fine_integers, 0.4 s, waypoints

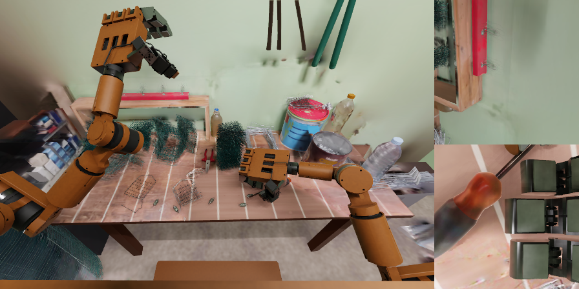R 465 -170 19, -6 -38 -92, -96 -23 15, 6, tips -138 -59 123, -117 -78 114, -82 -94 109, -62 -119 97. L 662 168 438, 41 -38 -83, 79 60 12, 115, tips -130 41 142, -208 171 110, -183 201 106, -153 224 96. Base. Head 0 43. Camera 84 2 627, 73 0 -68, 0 -100 0
46539,-16964,1900,22113,-16966,2623,581,-13795,-5942,12302,-11672,-7821,11392,-8178,-9392,10933,-6175,-11936,9722,66220,16757,43830,11831,22772,-2050,11482,-13011,4102,14191,-20786,17080,11048,-18298,20084,10646,-15309,22445,9603,0,0,0,0,7509

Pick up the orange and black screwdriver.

46688,-17745,1317,21421,-17589,2512,2400,-13670,-5870,12426,-12310,-8486,12125,-9776,-10992,12077,-7679,-13539,10806,66221,16757,43822,11824,22775,-2061,11398,-12964,4125,14188,-20742,17046,11080,-18326,20099,10591,-15310,22449,9615,0,0,-6,2,7501
